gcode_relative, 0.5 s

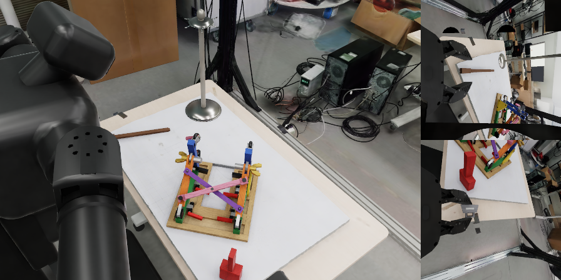R 253 -404 44, 50 18 -85, 0 -98 -21, 43. L 170 429 74, 79 -29 -53, -35 -94 -1, 71. Camera -52 -630 977, 40 59 -70, 83 -56 0

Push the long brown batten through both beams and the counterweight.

T1 G91 G1 X0.0 Y0.0 Z0.0 A0.0 B0.0 C0.0 S0.0
T2 G91 G1 X-2.6 Y5.2 Z-2.0 A-0.5 B-0.1 C0.0 S72.3
